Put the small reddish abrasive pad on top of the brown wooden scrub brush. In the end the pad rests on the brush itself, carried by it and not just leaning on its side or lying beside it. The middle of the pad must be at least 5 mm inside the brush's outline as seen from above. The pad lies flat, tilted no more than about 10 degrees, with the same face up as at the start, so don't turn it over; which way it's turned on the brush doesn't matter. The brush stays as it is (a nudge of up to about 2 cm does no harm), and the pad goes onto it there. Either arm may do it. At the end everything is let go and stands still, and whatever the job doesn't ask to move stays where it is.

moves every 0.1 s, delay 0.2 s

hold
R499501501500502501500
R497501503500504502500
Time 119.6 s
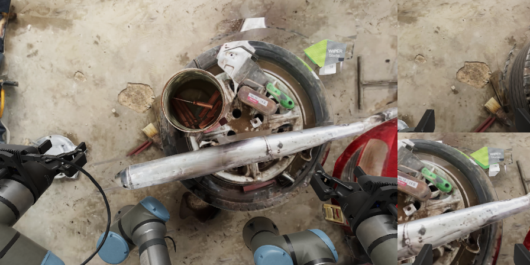C594 R577649221505589546600499492088 L410650235507588546600495494088

R495502504500506504500
R494503506500507505500
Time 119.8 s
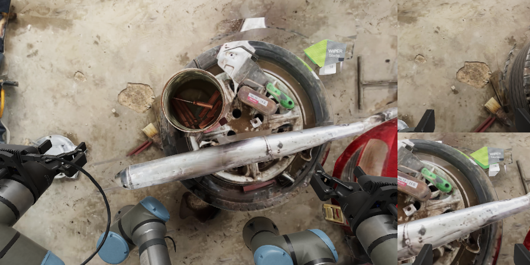C594 R577649221505589546600499491088 L410650235507588546600495494088

R493504507500509506500
R492506508499511506500
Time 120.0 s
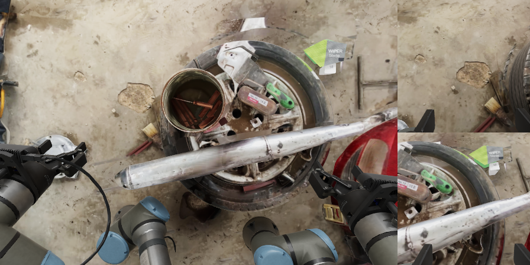C594 R576649222504589546599503486088 L410650235507588546600495494088

R490506509499513507500
R488507510499514508500
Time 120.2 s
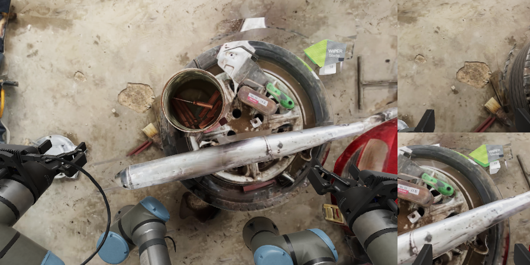C594 R575650223503589545598506481088 L410650235507588546600495494088

R487506512499516510500
R486508512498517510500
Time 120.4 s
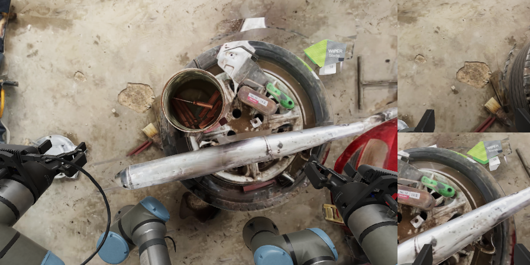C594 R573651225503590544596510473088 L410650235507588546600495494088

R485508512498518511500
R483508512499519511500
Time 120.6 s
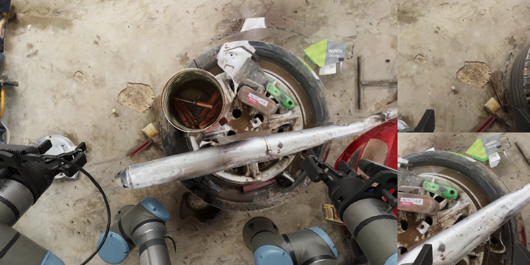C594 R571652227502590543592515464088 L410650235507588546600495494088

R482509513499520512500
R481511513497522512500
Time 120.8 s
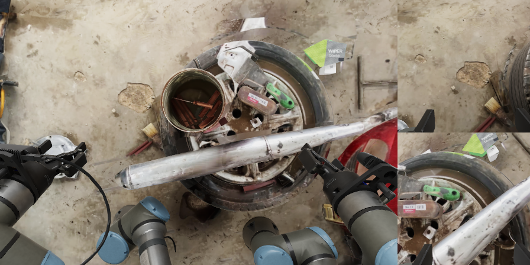C594 R568654230500591542584522451088 L410650235507588546600495494088

R481511513497522513500
R480511513497523513500
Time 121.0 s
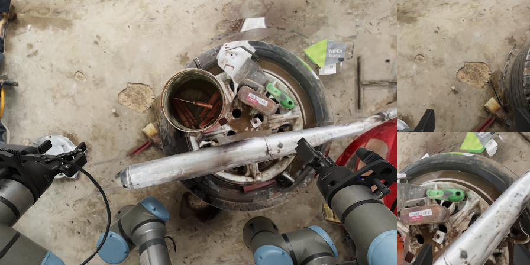C594 R565655231500591542578527443088 L410650235507588546600495494088

R480511513497523513500
R478513513496524512500
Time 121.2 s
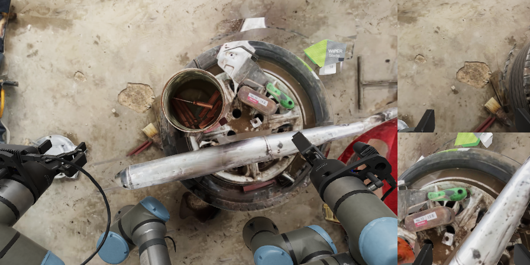C594 R561658234497592540563532430088 L410650235507588546600495494088

R478513512496524512500
R477512512496525512500
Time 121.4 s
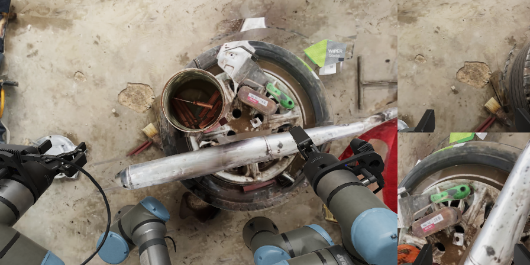C594 R557660236496592538549535420088 L410650235507588546600495494088

R478514511495525513500
R477514511495525513500
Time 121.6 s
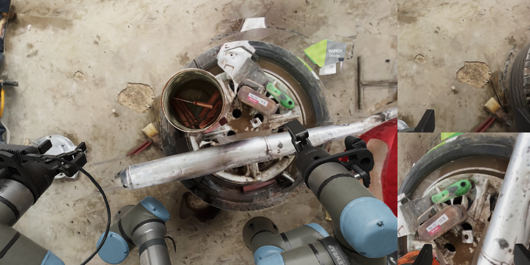C594 R553662239495593537534536413088 L410650235507588546600495494088

R477513510495525512500
R477514509495524511500
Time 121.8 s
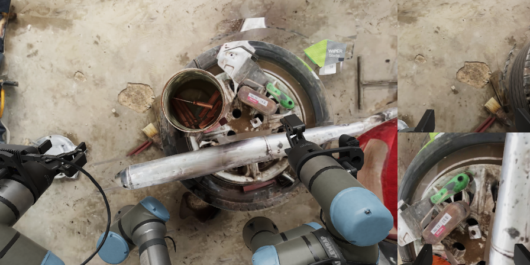C594 R549665241493593535516536408088 L410650235507588546600495494088

R477514509494524511500
R477514509495524511500
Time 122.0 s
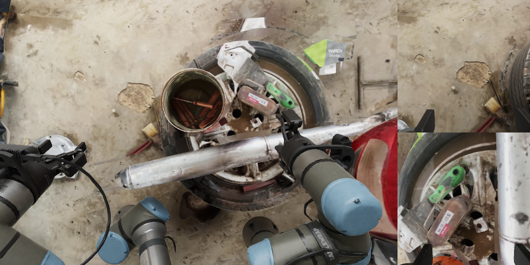C594 R546666242492594534504534406088 L410650235507588546600495494088

R477513508494524511500
R478512507495523510500
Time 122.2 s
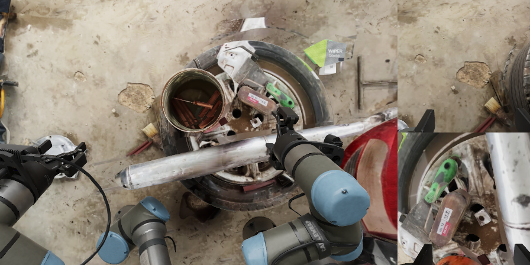C594 R541670244490595531483529406088 L410650235507588546600495494088

R479513506494522509500
R480512506495521509500
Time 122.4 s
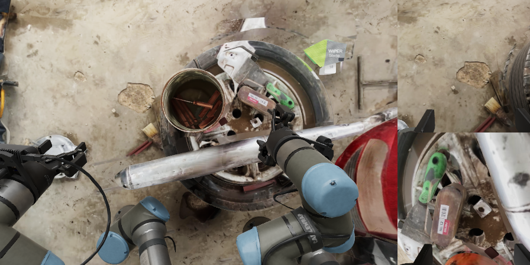C594 R538671245488595530471526408088 L410650235507588546600495494088

R481512505495520508500
R482511505495518508500
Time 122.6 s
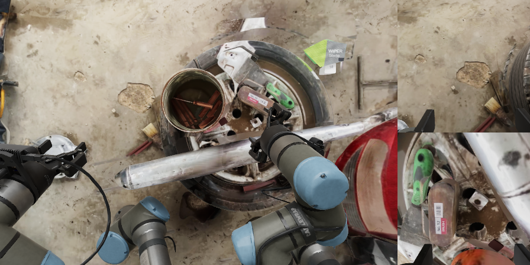C594 R535673246487595529457521412088 L410650235507588546600495494088

R482511504495517507500
R484510504495516507500
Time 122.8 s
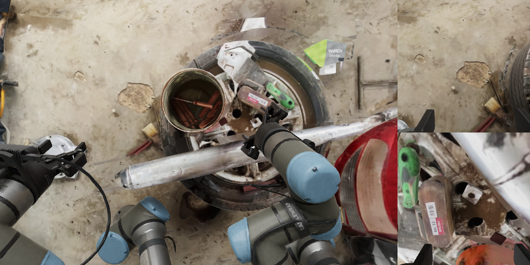C594 R531675247486595528446516417088 L410650235507588546600495494088

R485509503496515505500
R487509502496513505500
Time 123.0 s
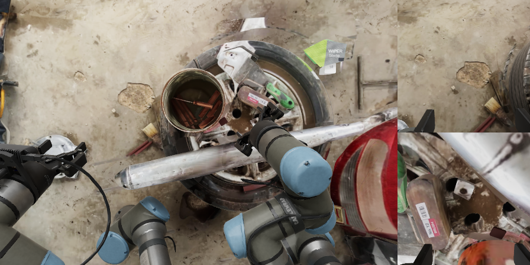C594 R528677248484595526437510423088 L410650235507588546600495494088

R488507502497512504500
R491506502497510504500
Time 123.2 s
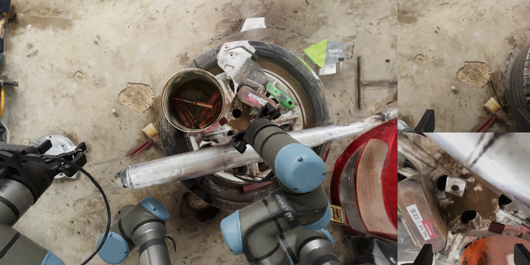C594 R526679249483595525430506429088 L410650235507588546600495494088

R492505501498508502500
R495504501498505502500
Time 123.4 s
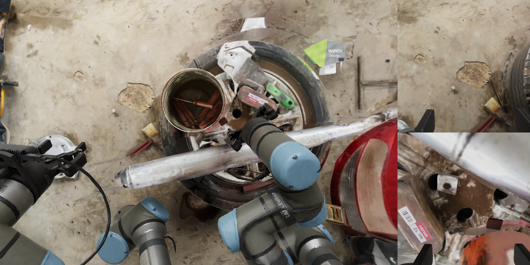C594 R524680249482595525425503434088 L410650235507588546600495494088

R496502501499503501500
R499501501
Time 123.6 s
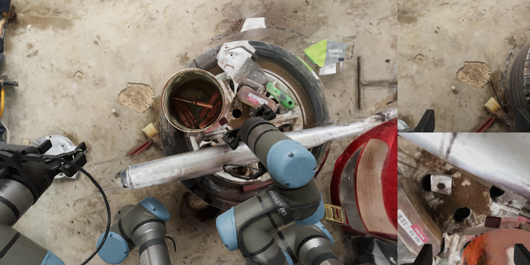C594 R523681249482595524422501438088 L410650235507588546600495494088

hold
hold
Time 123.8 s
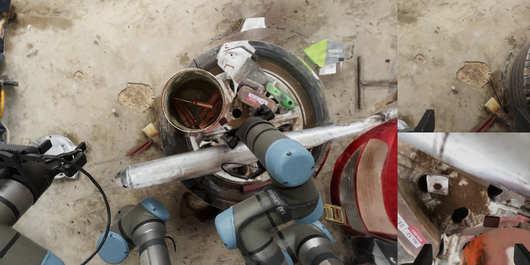C594 R522681249482596523421500439088 L410650235507588546600495494088

hold
hold
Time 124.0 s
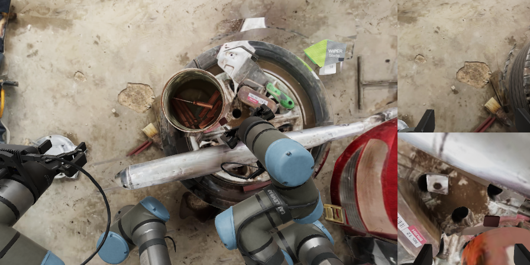C594 R522681249482595524421500439088 L410650235507588546600495494088

R497504499500499500460
R493509498500499500460
R491513497500498500460
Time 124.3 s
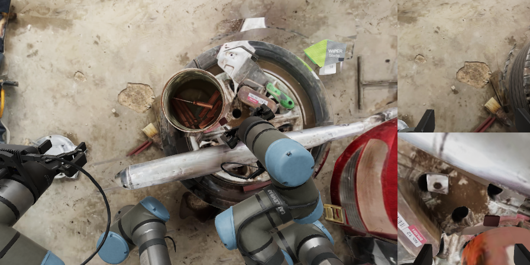C594 R522681249482595524421500439088 L410650235507588546600495494088

R491513497500498500460
R491512497500498500475
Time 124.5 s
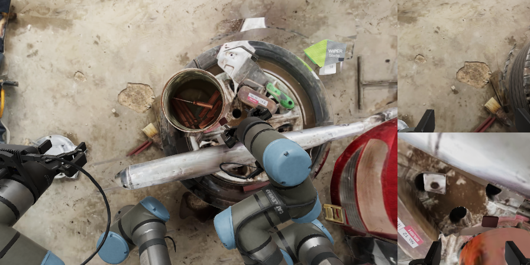C594 R521683249482595524421500439065 L410650235507588546600495494088

R491512497500498500486
R494509498
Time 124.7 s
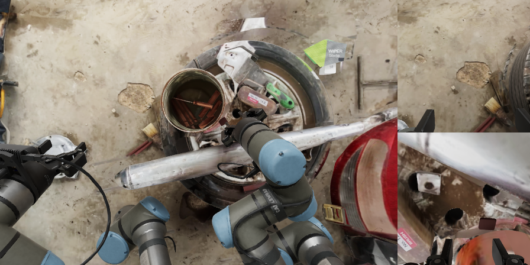C594 R519685248481595523422500437037 L410650235507588546600495494088

R495508498500498500500
R495508498
